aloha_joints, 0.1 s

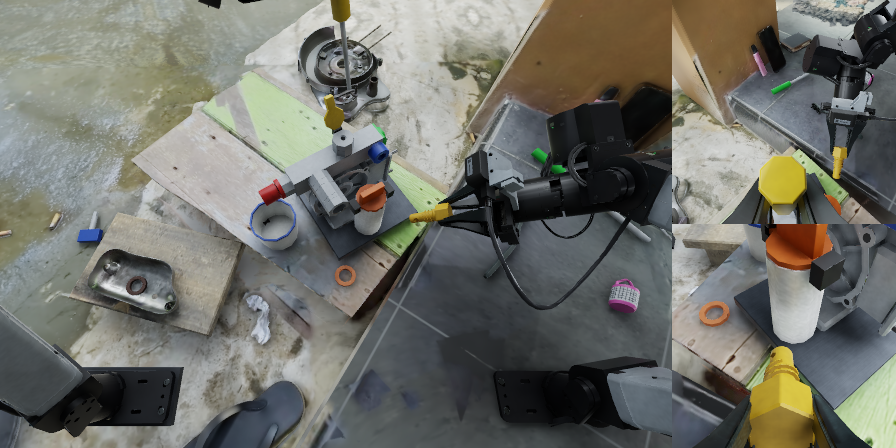R joints 9 83 47 -33 -52 -64, 259 -175 254, 9 81 -57, 99 -12 -1, 28. L joints -33 112 140 -66 41 31, 332 6 548, 15 -87 -46, -99 -13 -7, 15. Camera 54 0 692, 39 0 -92, 0 -100 0
[-0.568, 1.954, 2.451, -1.153, 0.715, 0.549, 0.16, 0.153, 1.452, 0.814, -0.579, -0.913, -1.119, 0.28]

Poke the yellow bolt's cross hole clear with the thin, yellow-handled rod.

[-0.482, 1.987, 2.425, -1.141, 0.802, 0.606, 0.00, 0.153, 1.452, 0.814, -0.579, -0.913, -1.119, 0.00]
